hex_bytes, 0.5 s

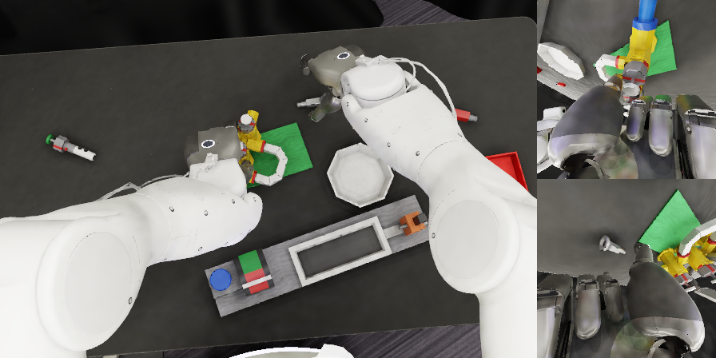R 90 910 399, -14 99 -1, 7 0 -100, 80, tips -59 -53 202, -58 -145 199, -28 -76 99, -8 -78 92, 10 -84 81. L -53 884 271, 15 98 11, -50 -2 86, 30, tips -44 81 199, -43 121 200, -19 77 101, 2 79 94, 19 86 84. Camera 956, 0 97 25, 100 0 0

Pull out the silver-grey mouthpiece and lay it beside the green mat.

7CA80168D8008008002288008008008008008008008008008008008008008008008057F980A8008017F8FFF800800800800800800800800800800800800800800800
